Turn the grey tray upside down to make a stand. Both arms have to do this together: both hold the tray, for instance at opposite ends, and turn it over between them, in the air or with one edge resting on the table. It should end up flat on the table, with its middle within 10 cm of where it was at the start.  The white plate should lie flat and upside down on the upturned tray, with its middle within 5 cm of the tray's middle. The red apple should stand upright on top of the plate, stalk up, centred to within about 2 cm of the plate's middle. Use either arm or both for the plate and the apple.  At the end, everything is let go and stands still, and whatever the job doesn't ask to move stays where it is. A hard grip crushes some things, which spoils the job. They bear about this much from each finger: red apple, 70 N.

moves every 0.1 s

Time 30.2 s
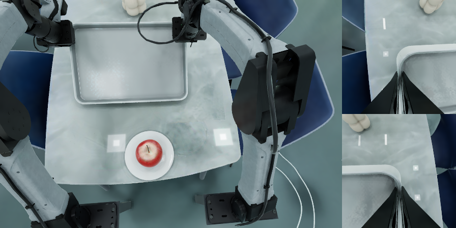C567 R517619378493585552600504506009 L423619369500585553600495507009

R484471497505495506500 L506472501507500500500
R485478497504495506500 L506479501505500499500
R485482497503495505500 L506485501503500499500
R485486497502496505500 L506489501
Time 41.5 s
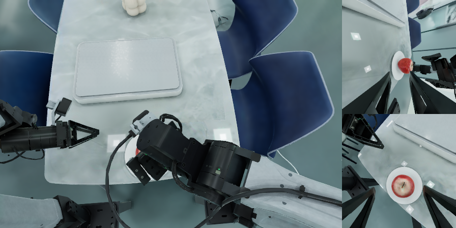C567 R488618280448580530567516573098 L453629290585547524550413494038

R515501512509510493500 L506518471484505498490
R516506512508509493500 L505517472485505499495
R517510512506509492500 L504516474486505500500
R519514512505509491500 L503515476487505500500
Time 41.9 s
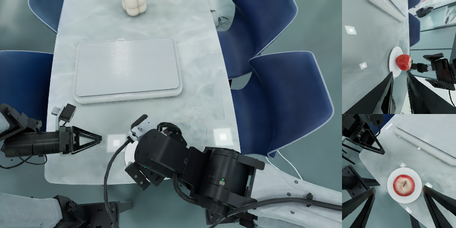C567 R488617278448578534566513574098 L456630286587545520546411499031

R519515511505509491500 L503514476487505500500
R519516511505508491500 L503514477488505500500
R519515511505508492500 L503514476488505500500
R519514512505508492500 L503513477488506500500
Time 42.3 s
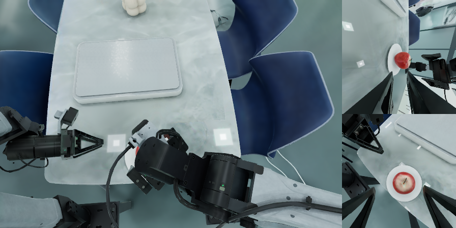C567 R489619276449579534566510575098 L457630284588544518544410503031

R518512514505509492500 L501513480489505500500
R516511516504509493500 L500513482490505501500
R516511516504509493500 L499512483491505501500
R516511516504509493500 L499512484491505502500
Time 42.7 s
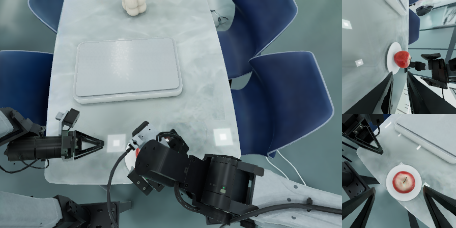C567 R489619276450579535566509574098 L458630283589543517543410504031

R516511516504509493500 L499512484491505502500
R513508514503508494500 L499511484491505502500
R509506511502506496500 L499510486493504502500
R506504508502504497500 L498507490495503502500
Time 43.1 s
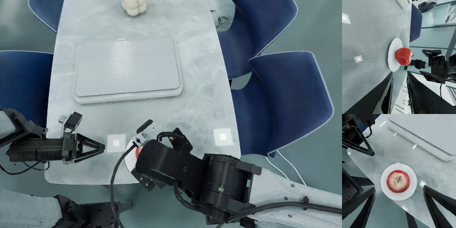C567 R492621278455580540570504571098 L458632280589544511544410507031

R503503504 L498505494497502502500
R501502502 L498502497
hold
hold
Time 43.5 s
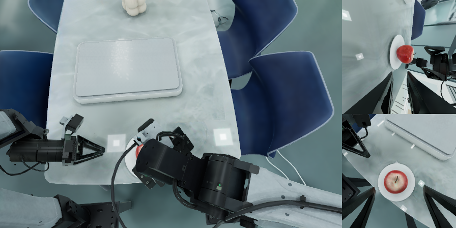C567 R493621279457580541572502570098 L458633279588546508545411508031

hold
hold
hold
R495513500
R491526500
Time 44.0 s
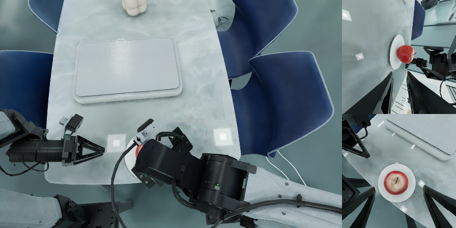C567 R492624280457580541572502570098 L457633279588546509545411509031

R491533500
R493531498
R495520498
R495516500
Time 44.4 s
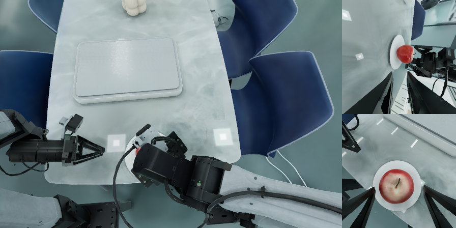C567 R490634280458581541572502569098 L457633279588546509545411509031

R494512501
R494512502
R496508500
R496506500
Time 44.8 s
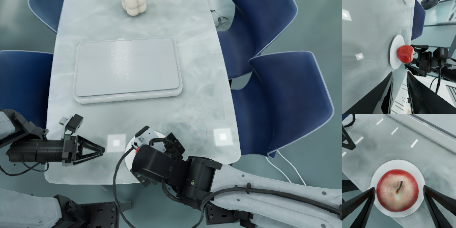C567 R489638281458581541572502569098 L457633279588546509545411509031

R495505500
R495506501
R496507501
R496507501
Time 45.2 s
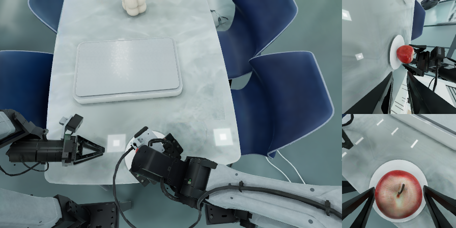C567 R488640281458581541572502569098 L457633279588546509545411509031

R497506501
R498503501500499500495
R498500500500499501495
R497499500500499501490
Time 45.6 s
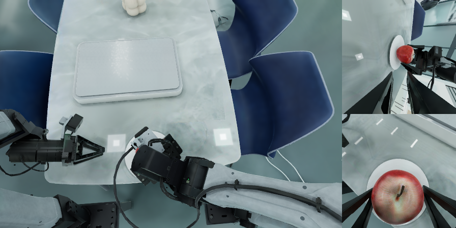C567 R488642281458581541572502569092 L458633279588546509545411509031

R497499500500498501490
R496498500500498501490
R497499499500498501490
R497499498500499501490
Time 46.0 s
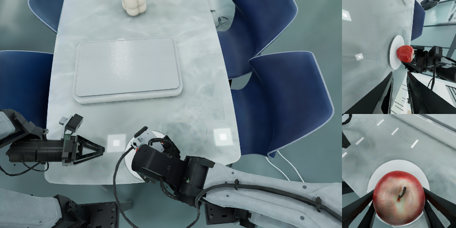C567 R488641282457581541572503569078 L458633279588546509545411509031

R499500499500499500490
R499500499500499500495
R499500499500499500495
R499500499500500500495
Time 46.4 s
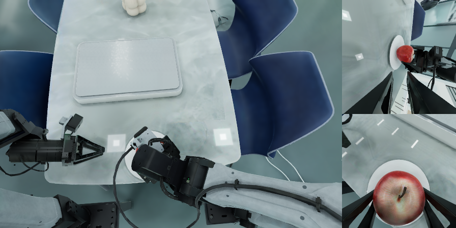C567 R488641281457581541572502570077 L458633279588546509545411509031

R499500499500500500505
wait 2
R498486501
R497472502
R496458502
R490446504502500506500
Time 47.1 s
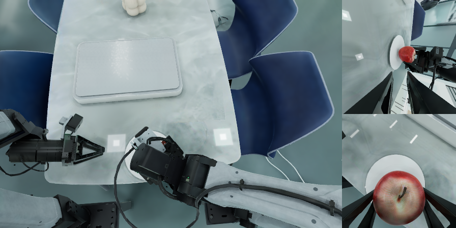C567 R491639280464585538571499570077 L458633279588546509545411509031

R490443514503502509500 L510512498500501500500
R496448521503504509500 L520523496500502500500
R502458524503505507500 L526526494498502499500
R508468529503506505500 L520514494496501497500
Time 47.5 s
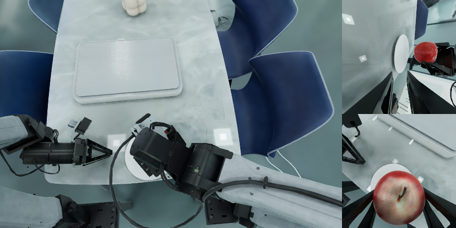C567 R492629286463584540575501566077 L462640278587548509548412504031

R511473535503507505500 L511505496494500496500
R515476539503508505500 L506502499496500497500
R518477538503508505500 L505503499497501498500
R519478536503507504500 L504503499
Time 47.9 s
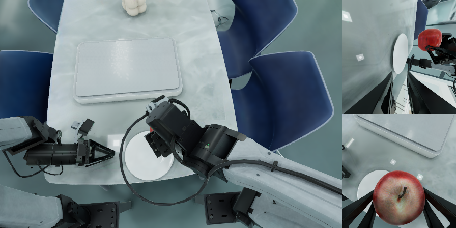C567 R500627297468584544583502556077 L463640278588546509546411507031

R519478535504507504500 L503503499
R521478535504507504500 L502503499
R523479534504507504500 L501502500
R524479534504506504500
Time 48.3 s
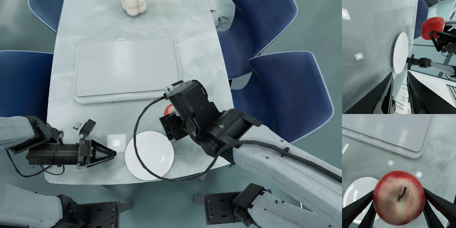C567 R511627307474584547589502546077 L464641278589546507545411508031

R525479532505506504500
R526479531505506503500
R524479529505505503500
R515479523505503503500
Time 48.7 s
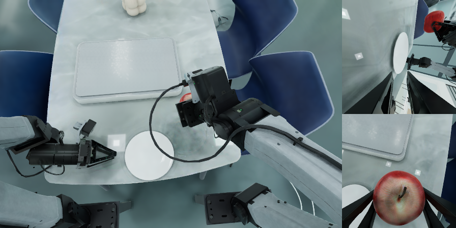C567 R522626315479584550593502537077 L464641278589546507545411508031

R512481519505502503500
R511482517505501503500
R512481517505502503500
R509481516505502503500
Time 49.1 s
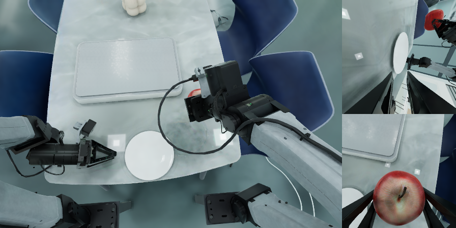C567 R528626318480584551594502533077 L464641278589546507545411508031

R506481515505501503500
R505481514506501502500
R504481514506500502500
R504481513506500502500
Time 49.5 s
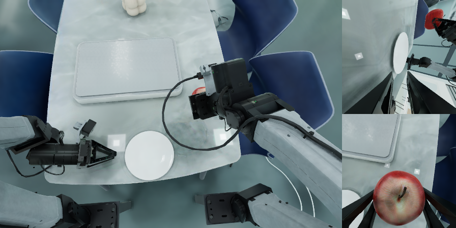C567 R531625320482584551595502531077 L464641278589546507545411509031

R504481513505501502500
R504481513505501503500
R501481513505500503500
R499482511505500502500
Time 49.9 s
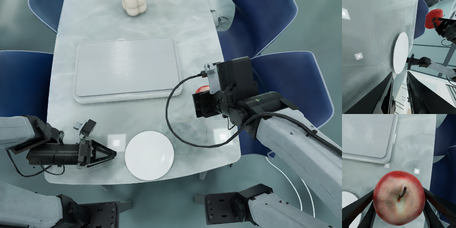C567 R533625321482584552596502529077 L464641278589546507545411509031

R497482510505499502500
R497481510506499502500
R497481510506499502500
R497482510505499502500
R497484508505500502500
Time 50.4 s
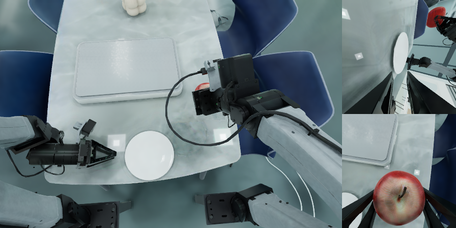C567 R532623323481582554595502530077 L464641278589546507545411508031

R498489505503500502500
R499495501
R500496501
R500497500
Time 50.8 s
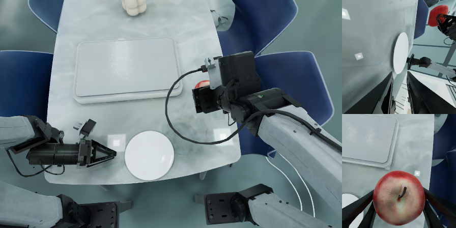C567 R532622323480582554595503530077 L464641278589546507545411508031

R500497500
R500497500
R500498500
hold
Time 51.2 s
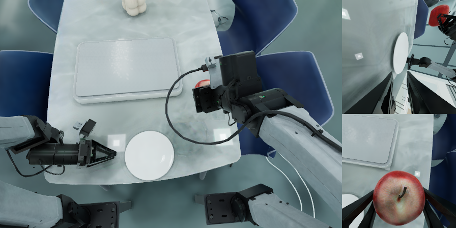C567 R532621323480581555595503530077 L464641278589546507545411508030

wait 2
L502502500
L504504500
L506504500
L508504498
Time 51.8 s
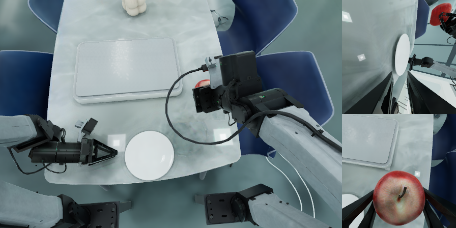C567 R532621323480581555595503530077 L464642279588547508547412504030

L509505497497498498500
L509505495496498497500
L509504494495498497500
L509504494495498497500
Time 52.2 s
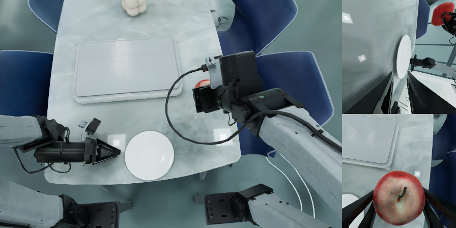C567 R532621323480581555595503530077 L466644280588547508547412503030

L509504494495498498500
L508504494495498498500
L506504493495498497500
L505504494495498497500
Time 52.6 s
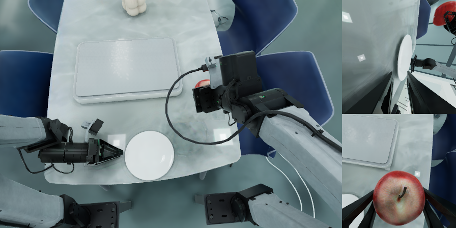C567 R532621323480581555595503530077 L468646280588547508547412505030

L505505493495498498500
L505505494496499498500
L505505493496499498500
L500500500500500500500
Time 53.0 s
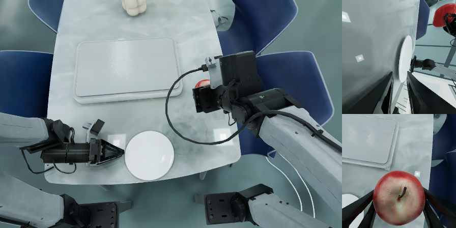C567 R532621323480581555595503530077 L468647280589545509545411506030

L500500500500500500500
hold
hold
L504501499
L508501498
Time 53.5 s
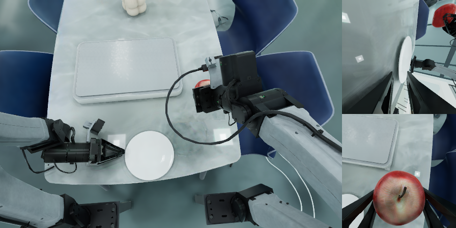C567 R532621323480581555595503530077 L469647281589544510544410504030

L512501496497500501500
L513501492495500501500
L513501490493499501500
L513501489493499501500
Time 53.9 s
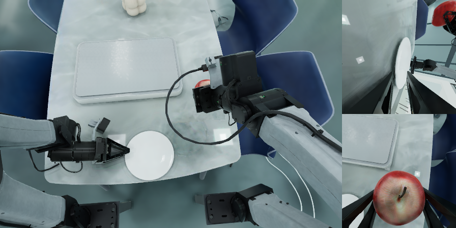C567 R532621323480581555595503530077 L473647282589545509545411502030

L513501489492499501500
L513502489492498501500
L508502491493498501470
L504501490492498501470
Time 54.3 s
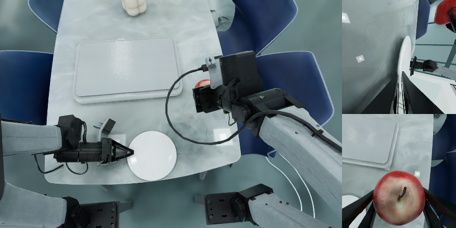C567 R532621323480581555595503530077 L477646281589544508544410504007

L501501492494498500491
L499504493496499503500
L499505492496500504500
L499506492496500504500
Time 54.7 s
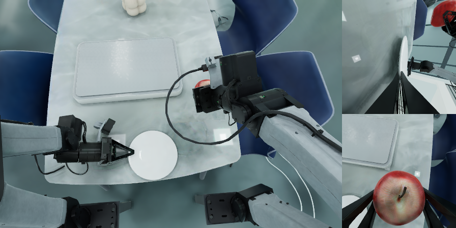C567 R532621323480581555595503530077 L477645281590542509542409507004

L499495493498500504497
L498484494498501504497
L498474498506504504497
L498469504515507503497
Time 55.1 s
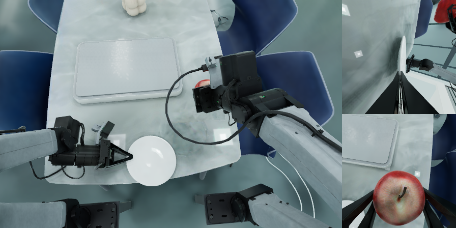C567 R532621323480581555595503530077 L477641276587548505548413510004

L500461511524509501498
L502456513529509498498
L503465512523507496498
L503476512516504494498
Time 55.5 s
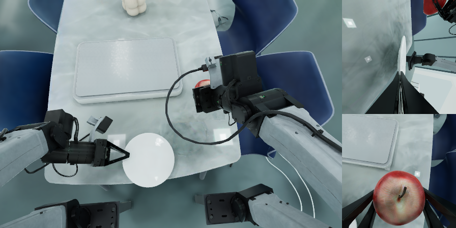C567 R532621323480581555595503530077 L476634276585552506552415491004

L504483511510502493498
L504484511508501493498
L504484511507500493498
L504484511506499493498
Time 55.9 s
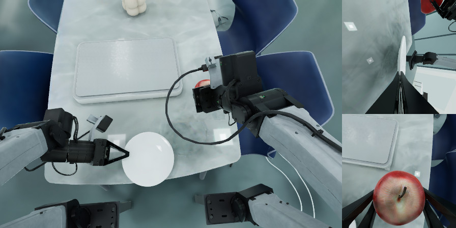C567 R532621323480581555595503530077 L476633277585552506552416486004

L504486509505499493498
L504487506503499493498
L504490505502499494498
L503493503501499496498
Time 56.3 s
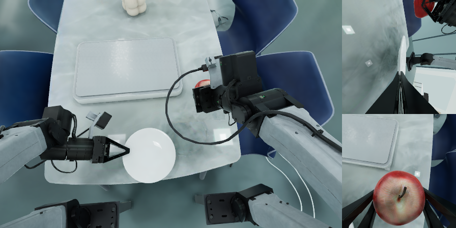C567 R532621323480581555595503530077 L476631279587548508548414483004

L502496501
hold
hold
hold
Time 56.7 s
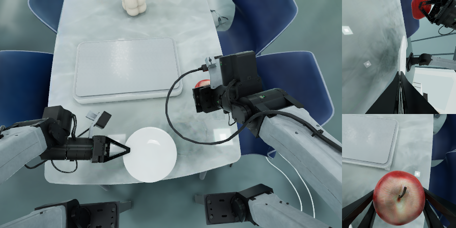C567 R532621323480581555595503530077 L477630279588546508547413483004

hold
hold
hold
hold
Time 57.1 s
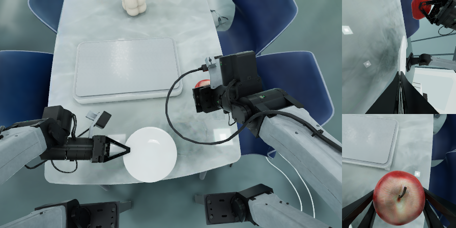C567 R532621323480581555595503530077 L477630279588546509547413484004

hold
L497498512504495505498
L494494525508489509498
L492487531509483509498
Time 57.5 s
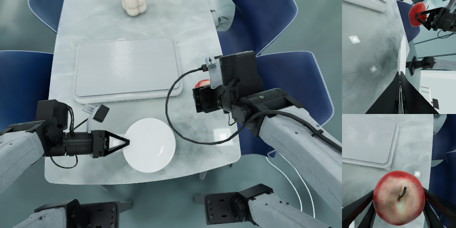C567 R532621323480581555595503530077 L476626286585548520552419473004

L492484529503479507498
L492484527500477504498
L491485528500475502498
L488499533500476505498
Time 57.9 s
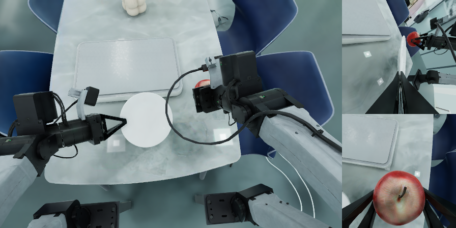C567 R532621323480581555595503530077 L475616298577546544561426470004

L486514537499477509498
L486523528495481509498
L484528530497480511498
L482526537502479514498
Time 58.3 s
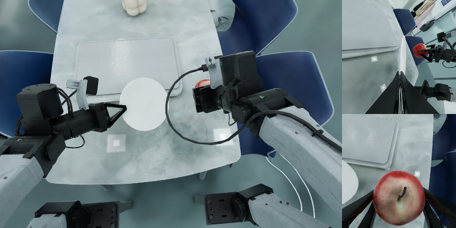C567 R532621323480581555595503530077 L474617308567547557569432476004

L483522531502482512498
L480521532503479512498
L480516538507477512498
L479512542509474512498
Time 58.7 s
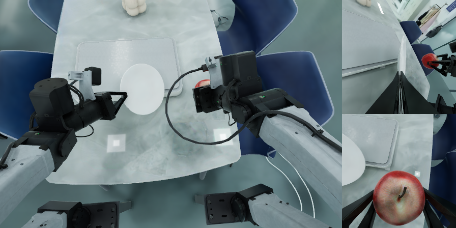C567 R532621323480581555595503530077 L473618319555545570577440478004

L477512541509472510498
L475508537510470508498
L474505534511469506498
L473502529511468503498
